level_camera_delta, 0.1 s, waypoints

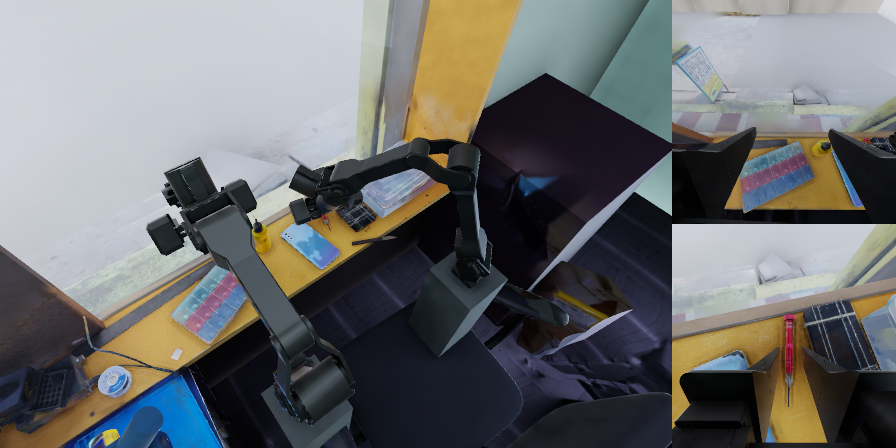R -35 865 671, -18 86 48, 92 -3 40, 25. L -265 621 470, -44 63 63, 82 -1 58, 86. Camera 903, 0 82 58, 100 0 0

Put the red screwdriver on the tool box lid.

R498518505500501500502 L500500500
